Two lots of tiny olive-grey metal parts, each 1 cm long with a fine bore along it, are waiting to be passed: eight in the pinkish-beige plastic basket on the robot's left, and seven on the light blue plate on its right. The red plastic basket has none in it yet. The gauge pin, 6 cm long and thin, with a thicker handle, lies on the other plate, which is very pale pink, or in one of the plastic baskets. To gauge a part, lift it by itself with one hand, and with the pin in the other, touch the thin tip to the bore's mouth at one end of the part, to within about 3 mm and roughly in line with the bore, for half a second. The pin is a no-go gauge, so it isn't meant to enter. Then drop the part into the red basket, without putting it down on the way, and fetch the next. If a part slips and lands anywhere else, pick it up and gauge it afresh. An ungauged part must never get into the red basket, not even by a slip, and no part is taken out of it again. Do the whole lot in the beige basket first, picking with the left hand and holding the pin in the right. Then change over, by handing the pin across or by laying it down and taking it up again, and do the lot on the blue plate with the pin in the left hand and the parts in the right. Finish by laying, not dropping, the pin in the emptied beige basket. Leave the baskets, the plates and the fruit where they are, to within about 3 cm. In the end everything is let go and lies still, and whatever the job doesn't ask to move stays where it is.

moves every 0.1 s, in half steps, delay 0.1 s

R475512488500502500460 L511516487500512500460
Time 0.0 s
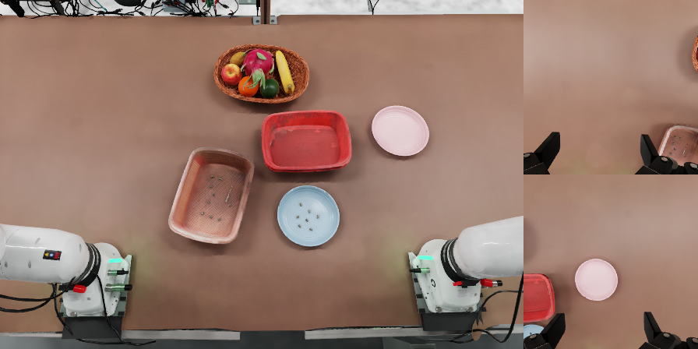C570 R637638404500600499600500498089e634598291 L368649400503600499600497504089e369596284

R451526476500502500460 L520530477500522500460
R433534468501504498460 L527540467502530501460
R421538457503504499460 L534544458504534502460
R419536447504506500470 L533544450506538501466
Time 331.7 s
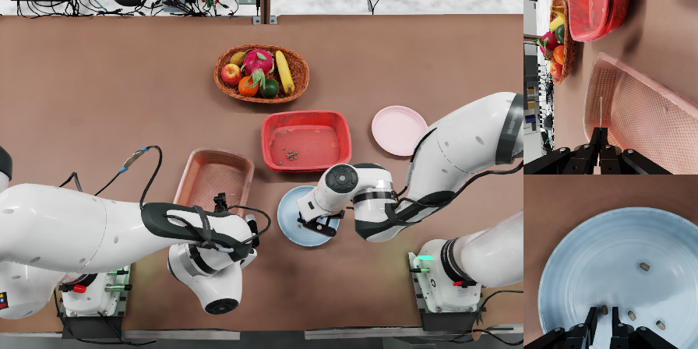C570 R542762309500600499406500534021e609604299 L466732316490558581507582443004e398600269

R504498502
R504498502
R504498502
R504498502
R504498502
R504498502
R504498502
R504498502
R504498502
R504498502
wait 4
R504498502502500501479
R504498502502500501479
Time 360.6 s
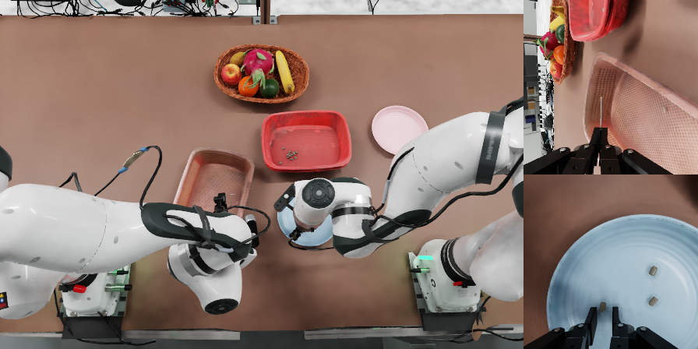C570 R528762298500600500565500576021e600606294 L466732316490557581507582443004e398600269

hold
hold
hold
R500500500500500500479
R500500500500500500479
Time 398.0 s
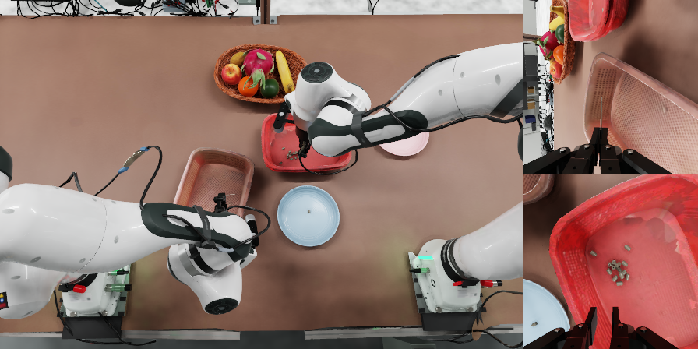C570 R529741353502600491534507594021e613608309 L466732316490558581507582443004e398600269

R505506422504556497500
R505506422504556497500
R505504425503556499500
R505504427503556499500
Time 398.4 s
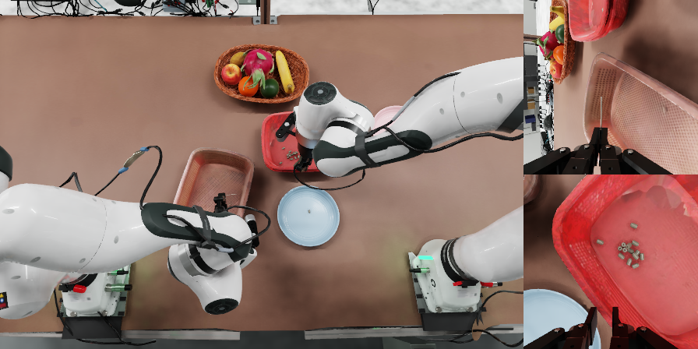C570 R531744343502600493558504581021e612605303 L466732316490558581507582443004e398600269

R505504429504556500500
R505504429505556498500
R504504428504556500500
R503502426504556500500
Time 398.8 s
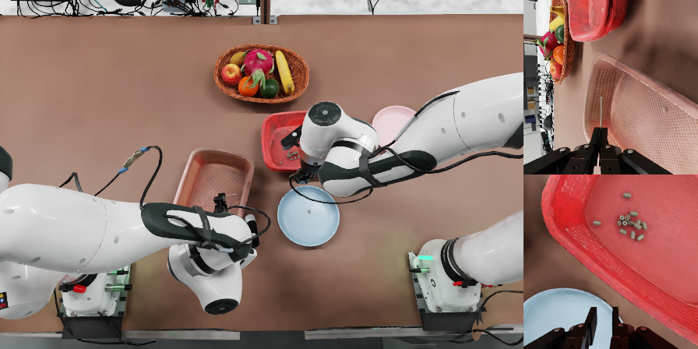C570 R532746333501600496577502563021e612603298 L466732316490558581507582443004e398600269

R503504426504554500500
R505506427504554500500
R504512428504556500500
R504516433504556502500
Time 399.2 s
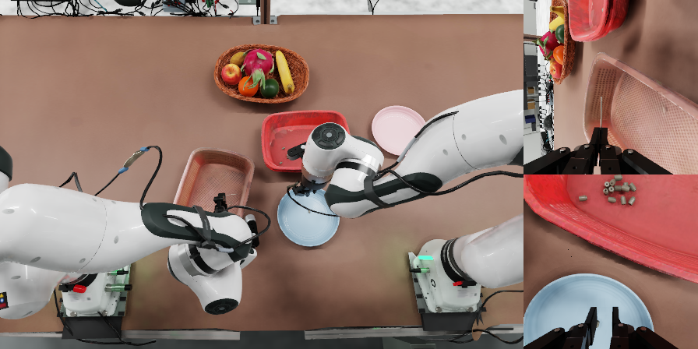C570 R534749322501600498591500541021e611601293 L466732316490558581507582443004e398600269

R501520443504548502500
R500520453504536502500
R500518464504528502500
R496512476502518501500
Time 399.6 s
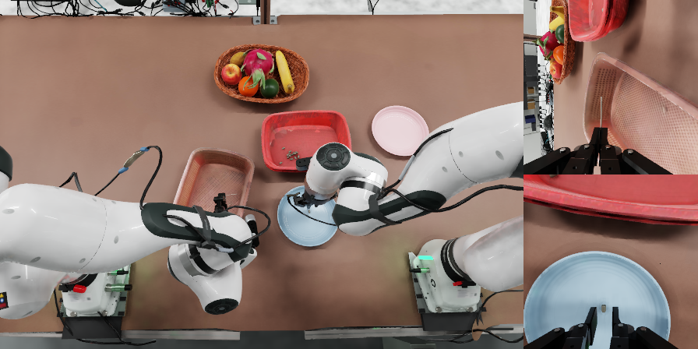C570 R535753314501600499598500520021e611601290 L466732316490558581507582443004e398600269

R493512483502512501500
R491514487502506501500
R488516488
R487520485
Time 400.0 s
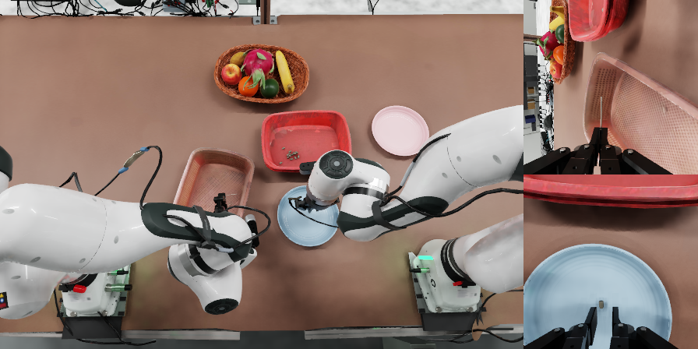C570 R536754312500600500599500514021e610601290 L466732316490558581507582443004e398600269

R486522482
R485524481
R484522483
R483518485
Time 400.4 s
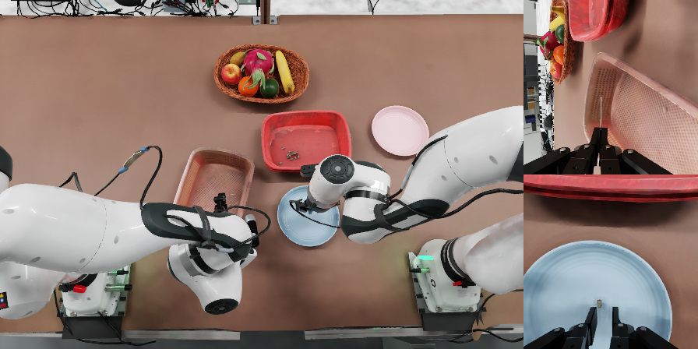C570 R537756311500600502599500514021e609601290 L466732316490558581507582443004e398600269

R484514488
R483510489
R484510492
R484508492
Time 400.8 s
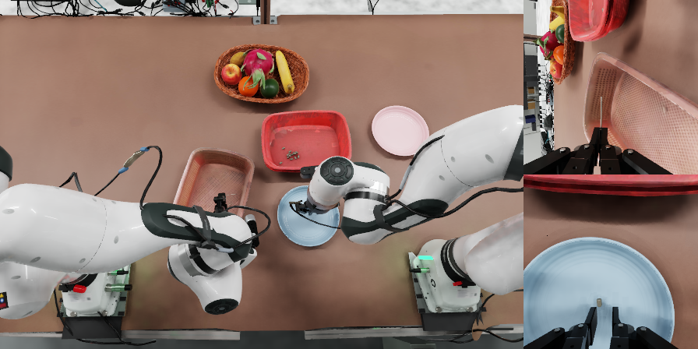C570 R537757310500600501599500514021e609602291 L466732316490558581507582443004e398600269

R484506497
R487504500
R492502503
hold
